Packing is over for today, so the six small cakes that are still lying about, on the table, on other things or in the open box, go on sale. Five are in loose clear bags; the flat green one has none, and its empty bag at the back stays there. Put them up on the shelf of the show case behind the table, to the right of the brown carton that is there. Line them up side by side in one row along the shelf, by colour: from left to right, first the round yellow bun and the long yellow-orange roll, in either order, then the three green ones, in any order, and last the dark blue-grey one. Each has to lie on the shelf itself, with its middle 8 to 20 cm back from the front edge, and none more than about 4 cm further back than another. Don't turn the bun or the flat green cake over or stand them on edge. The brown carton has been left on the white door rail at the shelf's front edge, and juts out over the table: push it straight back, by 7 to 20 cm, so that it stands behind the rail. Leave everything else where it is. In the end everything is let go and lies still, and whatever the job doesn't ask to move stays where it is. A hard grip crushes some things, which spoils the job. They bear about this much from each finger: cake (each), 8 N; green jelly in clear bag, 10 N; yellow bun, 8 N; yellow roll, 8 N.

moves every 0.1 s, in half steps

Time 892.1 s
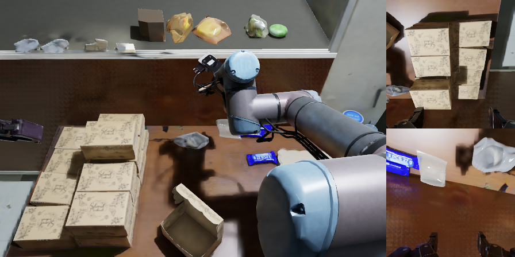C547 R514660438486576563403500478058 L411612345502587550400501503088

R403714416500482500500
R405714400499480498500
R414694396499482498500
R436652411499486498500
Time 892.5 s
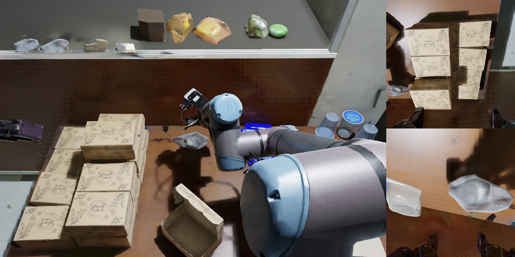C547 R502688427480576561405500469058 L411612345502587550400501503088

R458600437500490500500
R477560462498494501500
R488532479
R496518491
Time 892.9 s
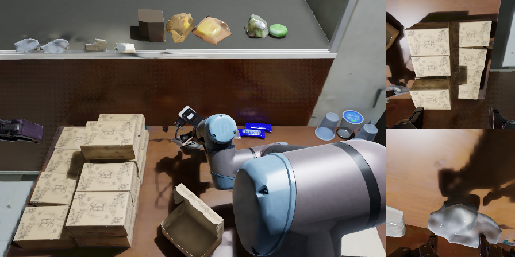C547 R498696421478576561406500466058 L411612345502587550400501503088

R498510494
R501508497
R502506499
R500504500
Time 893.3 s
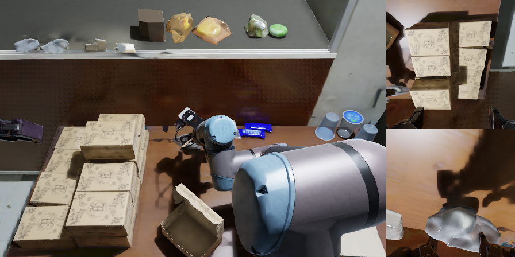C547 R498698420478577560406499466058 L411612345502587550400501503088

hold
hold
hold
hold
hold
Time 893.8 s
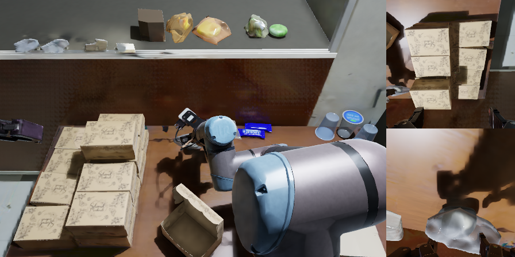C547 R498698420478577560406499466058 L411612345502587550400501503088

R499508506502500499520
R497520509502500499520
R494530513502500499520
R493530514500500500520
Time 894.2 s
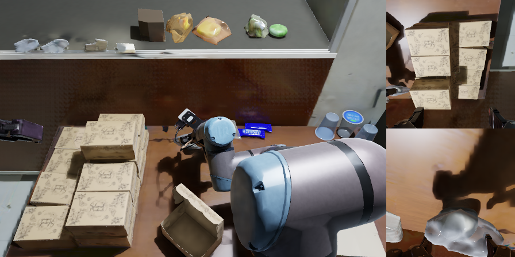C547 R497700421478577560406500466074 L411612345502587550400501503088

R492534517500500500506
R492536517
R492536517
R494536516
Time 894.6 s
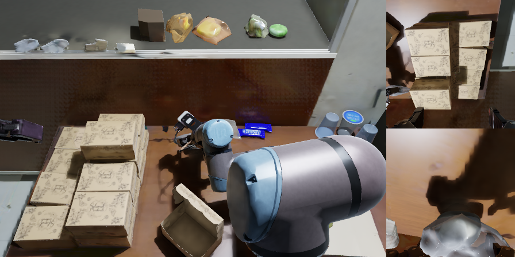C547 R497704423478577560406500466077 L411612345502587550400501503088

R493534514
R494530513
R495524511
R496520508
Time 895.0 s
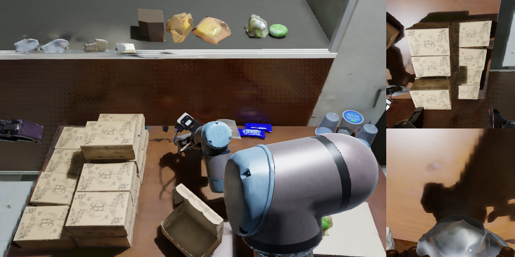C547 R496708425478577560406500466077 L411612345502587550400501503088

R496514505
R498508504
R498504501500500500485
R498504501500500500485
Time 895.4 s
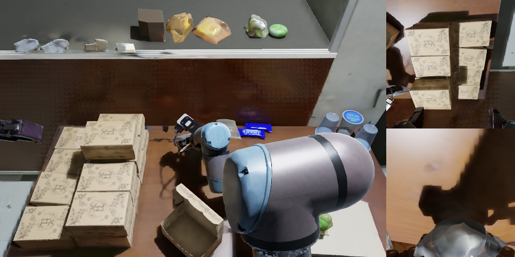C547 R496709425478577560406500466077 L411612345502587550400501503088

R498502501500500500485
hold
hold
hold
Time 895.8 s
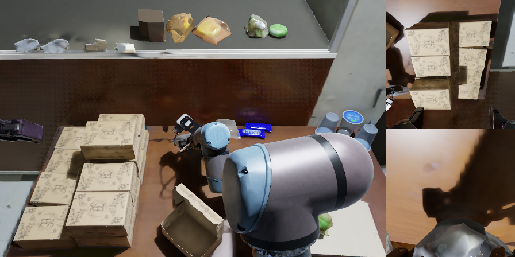C547 R496709425478577560406500466063 L411612345502587550400501503088

R501490494
R503478491
R507468486
R507458481
R508458483
R506468487
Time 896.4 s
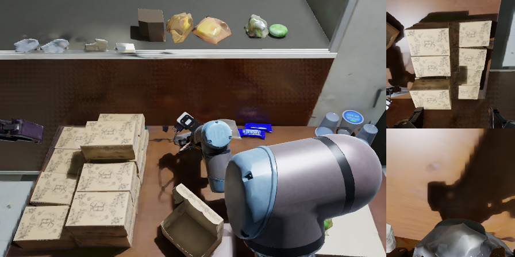C547 R496705423478577560406500466063 L411612345502587550400501503088

R506478491
R504486495
R503492498
R503494498
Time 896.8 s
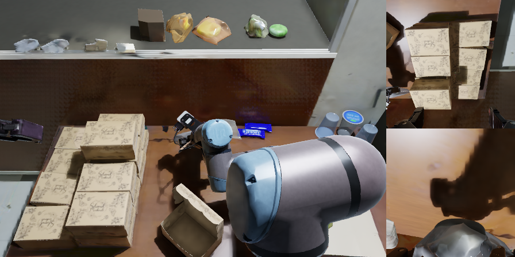C547 R496704423478577560406500466063 L411612345502587550400501503088

R503496498
R503496501
R503498501
hold
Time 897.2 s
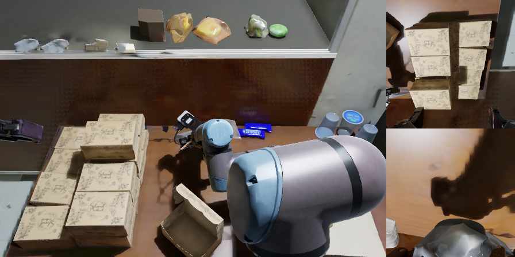C547 R497703423478577560406500466063 L411612345502587550400501503088

hold
R510490508500502500500
R535456527500510500500
R574406554500520500500
R624344581500532500500
R673284594500542500500
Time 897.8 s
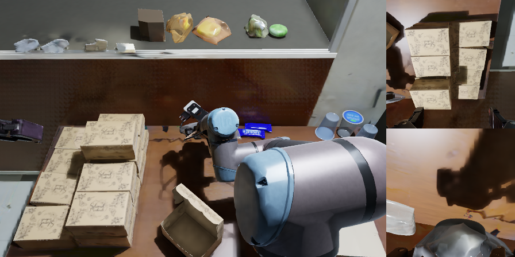C547 R502696427481577561404500471063 L411612345502587550400501503088

R648316574500536500500
R679278566500542500500
R634334543500532500500
R666294533500538500500
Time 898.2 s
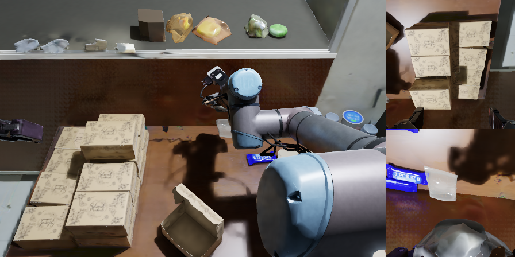C547 R522672436492577563401500487063 L411612345502587550400501503088

R626342519500530500500
R658302505502536499500
R677276488502540499500
R646316484502534499500
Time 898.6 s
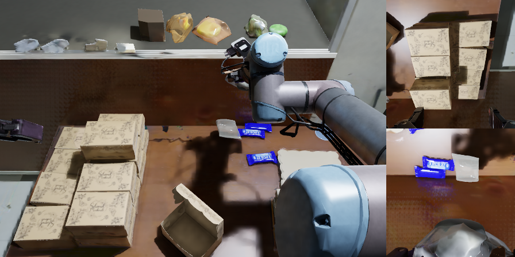C547 R543647438502577564400500503063 L411612345502587550400501503088

R650308469502534499500
R635326461500532500500
R610354460500526500500
R578396469500520500500
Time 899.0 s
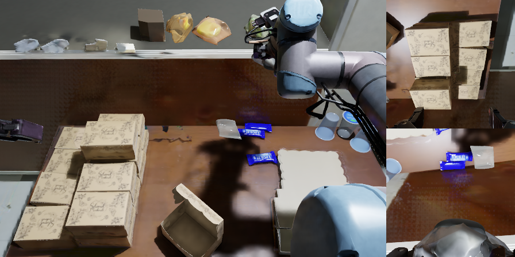C547 R559626434510577563401500516063 L411612345502587550400501503088

R547436481500512500500
R524466489500506500500
R511482495
R506490498
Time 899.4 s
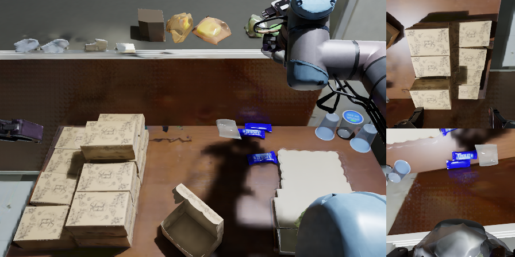C547 R563620432513577562402500520063 L411612345502587550400501503088

R503494501
hold
hold
hold
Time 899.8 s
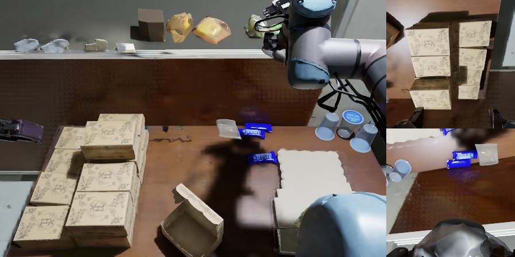C547 R563619432513577562402500520063 L411612345502587550400501503088

hold
R503500508500502500500
R512496533500504500500
R527490566500508500500
R546486604500512500500
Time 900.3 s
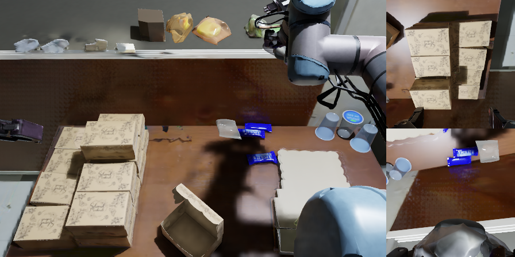C547 R565618436514577563402500522063 L411612345502587550400501503088

R564484640500516500500
R581486665500520500500
R594494680500522500500
R602504685500524500500
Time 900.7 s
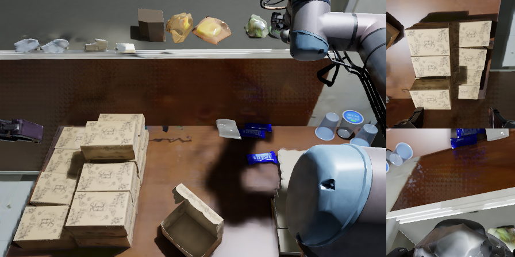C547 R574616454519577561404500529063 L411612345502587550400501503088

R604516678500524500500
R603526662500524500500
R595532639500522500500
R582534611500518500500
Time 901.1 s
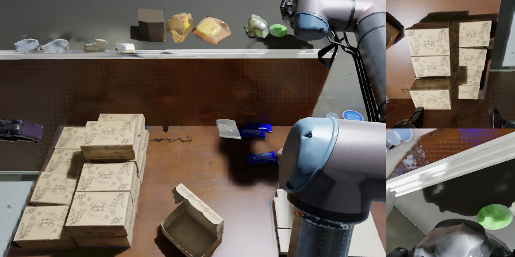C547 R586618474525576560408500538063 L411612345502587550400501503088

R560530580500512500500
R539522551498508501500
R523516531
R513510516
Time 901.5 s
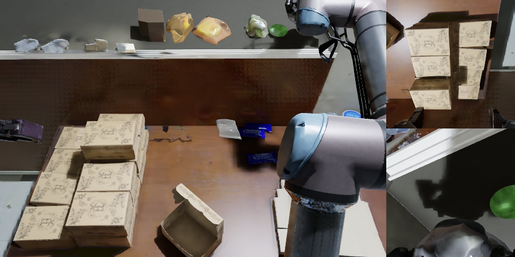C547 R592620482527577558409500542063 L411612345502587550400501503088

R507508507
R502506503
R501506502
R500506500
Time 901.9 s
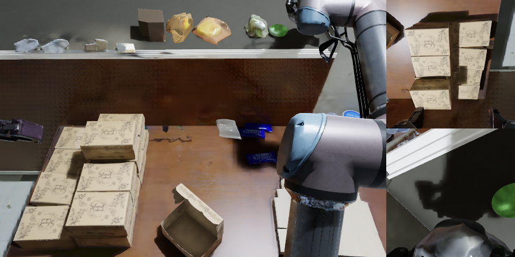C547 R592621483527577558410500543063 L411612345502587550400501503088

hold
hold
hold
R500510500
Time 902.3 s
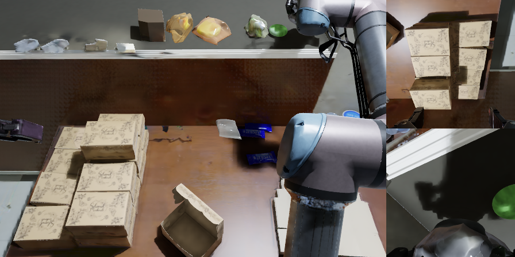C547 R592621483527577558410500543063 L411612345502587550400501503088

R500516500
R500522500
R500518500
R499514498
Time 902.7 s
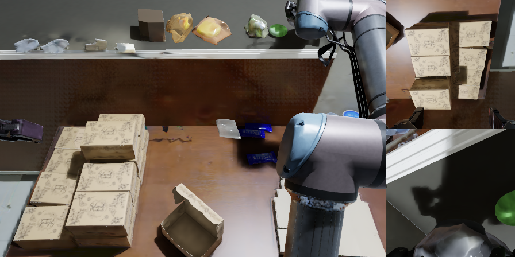C547 R592624483527577557410500543063 L411612345502587550400501503088

R499514498
R499508498
hold
R499500498502500499511
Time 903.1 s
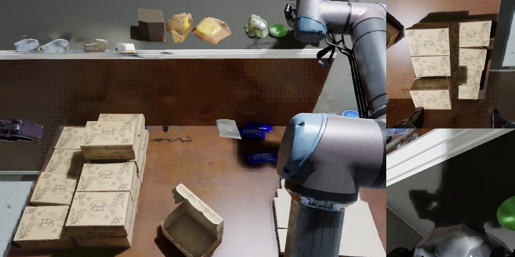C547 R592626483527577558410500543063 L411612345502587550400501503088

R500500500502500499511
R500498500502500499511
R500498500500500500511
R494488492
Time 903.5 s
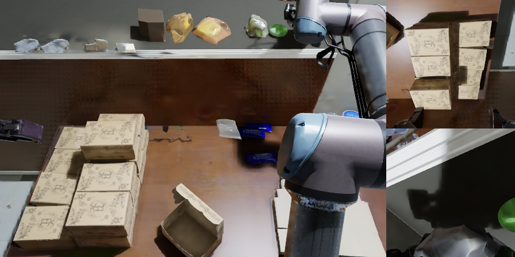C547 R592627483527577558410500543074 L411612345502587550400501503088

R491480482
R488474474
R484472469
R483472468
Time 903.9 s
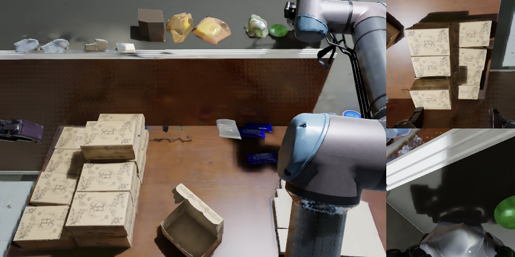C547 R591624480527577558410500543074 L411612345502587550400501503088

R486480476
R490486485
R494492492
R495496496
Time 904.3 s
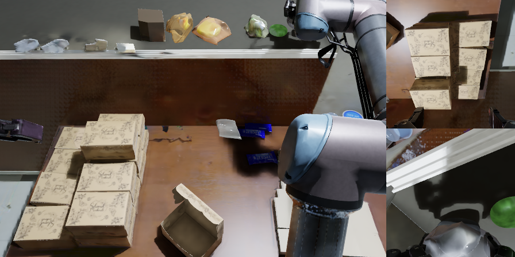C547 R590622478527577558410500543074 L411612345502587550400501503088

hold
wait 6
R493490486500498500500
R473466448500494500500
R444436391500488500500
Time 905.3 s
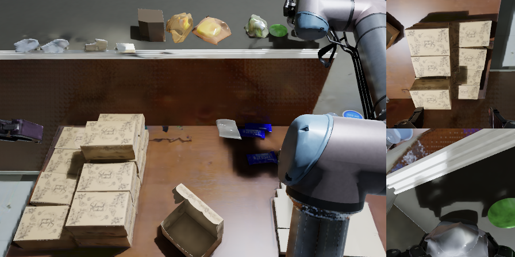C547 R589620475527577558409500542074 L411612345502587550400501503088

R416416335500480500500
R401412290500476500500
R420432325500480500500
R423448328500482500500
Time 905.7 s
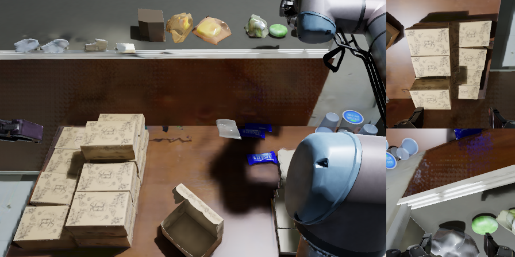C547 R579609455522577560406500534074 L411612345502587550400501503088

R440466360498486501500
R458480401498490501500
R474490436500494500500
R487496466
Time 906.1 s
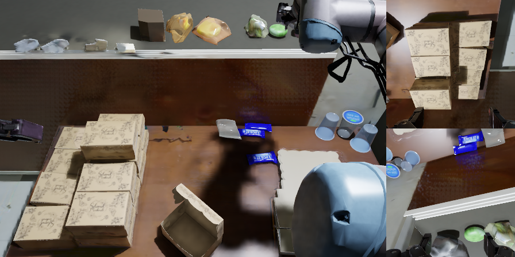C547 R573606441519577561405500530074 L411612345502587550400501503088

R493500483
R497500492
R498502497
hold
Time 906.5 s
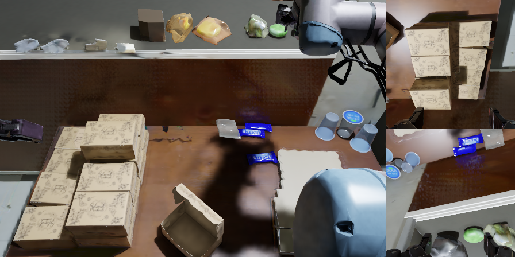C547 R572606440519577561405500530074 L411612345502587550400501503088

hold
R502504499
R509510496497496499500
R520520487493494497500
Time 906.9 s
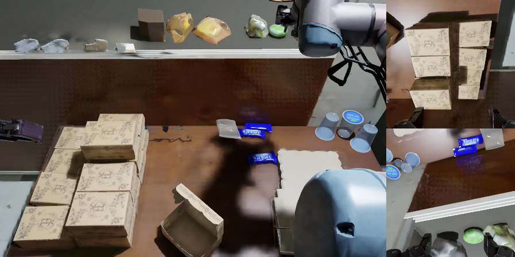C547 R572607439519577561404500529074 L411612345502587550400501503088

R535532477488488496500
R550548464483484492500
R563562451478480493500
R574576438474474491500
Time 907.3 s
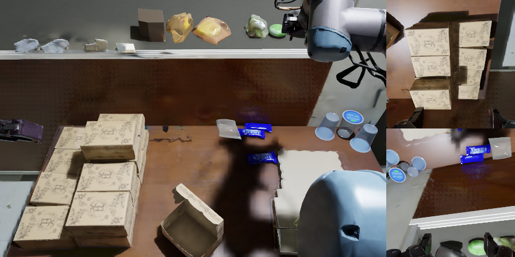C547 R577612435517580557403504523074 L411612345502587550400501503088

R582588424472470490500
R587600411470466491500
R590608397468460492500
R591616384468456495500
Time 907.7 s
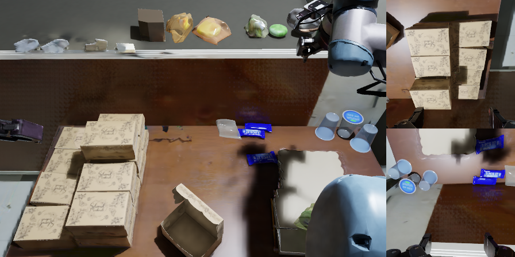C547 R587623425513586549401510508074 L411612345502587550400501503088

R589622371467452498500
R583628358468450502500
R575630349470448506500
R564632340472446509500
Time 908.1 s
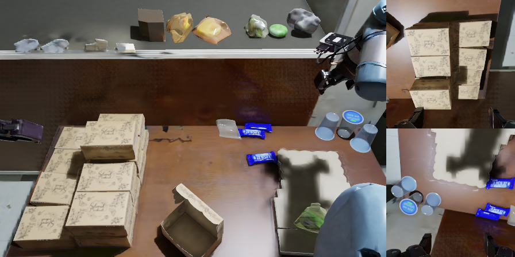C547 R597638409504592538402510486074 L411612345502587550400501503088

R553632335477444513500
R541630331481444515500
R528626330486444519500
R515622331493446522500
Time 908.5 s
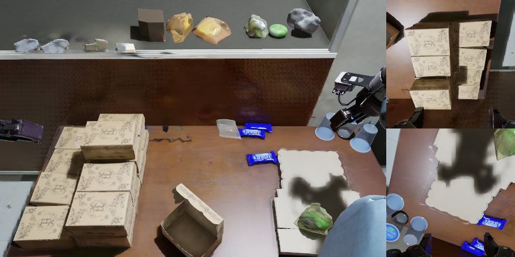C547 R603654388490595529407502462074 L411612345502587550400501503088

R500618334498446523500
R487612340502448525500
R477606350508452526500
R468598358512454526500
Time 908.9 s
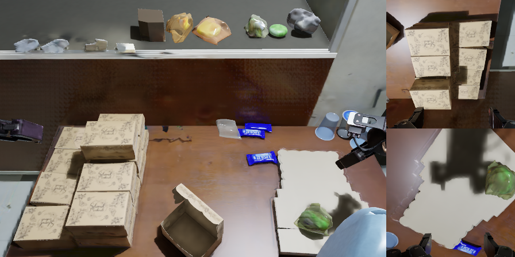C547 R602668369475593526418494443074 L411612345502587550400501503088

R459590371517458525500
R454582381521462524500
R449576395524466522500
R448568407526470521500
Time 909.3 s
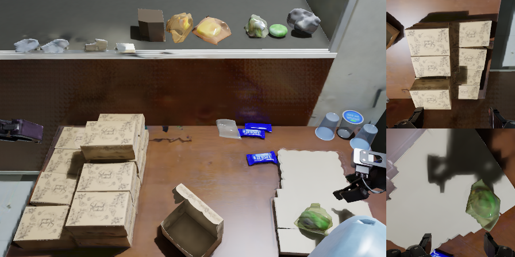C547 R597678354461588527430491429074 L411612345502587550400501503088

R449560421527474518500
R450552432527478516500
R455546443526482514500
R459538453524486511500
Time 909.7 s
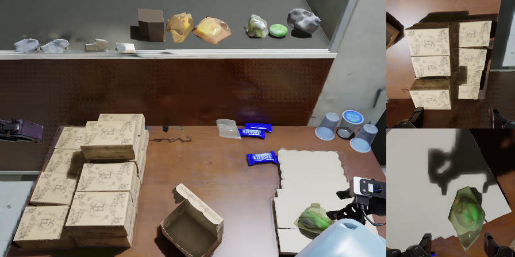C547 R591685346453582532438494422074 L411612345502587550400501503088

R464532464521488510500
R472524473517492508500
R481516482513494506500
R488510489508496504500
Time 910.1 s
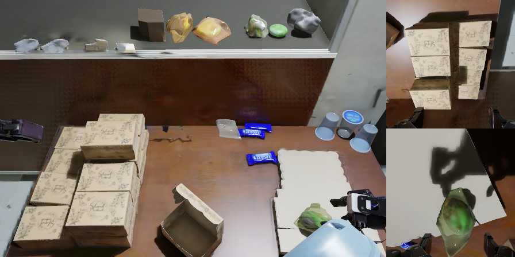C547 R587688341448577536442499419074 L411612345502587550400501503088

R494506494
R498502497
hold
hold
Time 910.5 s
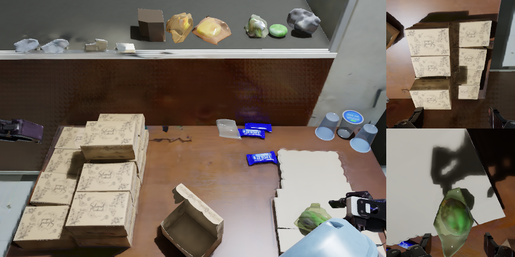C547 R586689341447576537443500418074 L411612345502587550400501503088

hold
hold
R498510504500498500486
R493522507499496498486
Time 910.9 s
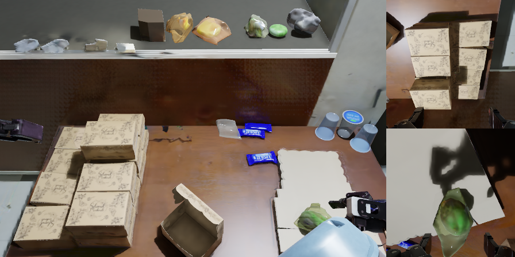C547 R586689341447576537443500418074 L411612345502587550400501503088

R489530512499494498486
R483538514499494498490
R485532510
R485534510
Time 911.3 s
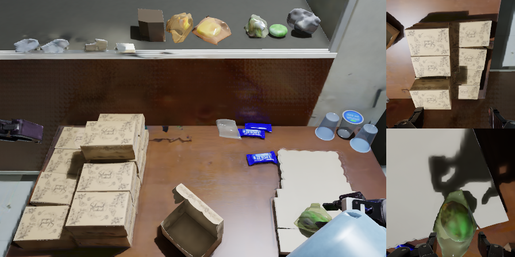C547 R585693342447577536444500417059 L411612345502587550400501503088

R484536508
R482538509
R482538509
R482536509
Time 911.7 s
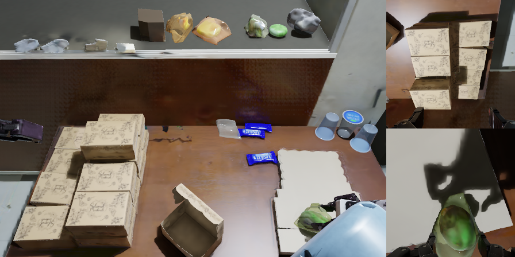C547 R583697343446577535445500417059 L411612345502587550400501503088

R485534510
R488526508
R490522507
R492520506
